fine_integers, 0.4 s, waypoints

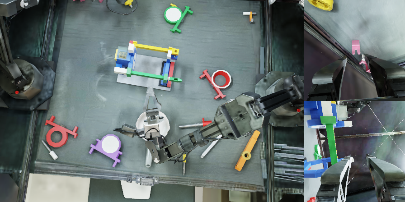R -33 10 161, 93 24 27, -27 0 96, 28. L 372 228 71, 16 20 -97, -85 53 -3, 34. Camera -272 -11 1031, 23 1 -97, 7 -100 0
-3286,968,16125,8545,11842,14729,2761,37243,22831,7070,-14118,25362,1411,3391

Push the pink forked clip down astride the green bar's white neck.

-3257,964,16113,8547,11840,14721,2798,37431,23409,4757,-14220,25343,1765,3400
